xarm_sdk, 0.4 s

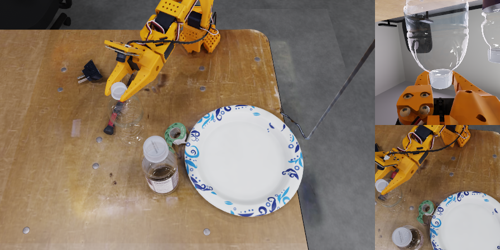R 275 -156 193, 87 -47 -15, 48 88 6, 24. Camera 545 -36 601, -45 0 -89, 0 100 0
arm.set_servo_cartesian([275.3, -156.2, 192.7, 158.4, 80.8, 130.1])
arm.set_gripper_position(178)

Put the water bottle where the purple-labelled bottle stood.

arm.set_servo_cartesian([275.8, -157.9, 176.8, 158.5, 80.8, 129.9])
arm.set_gripper_position(0)
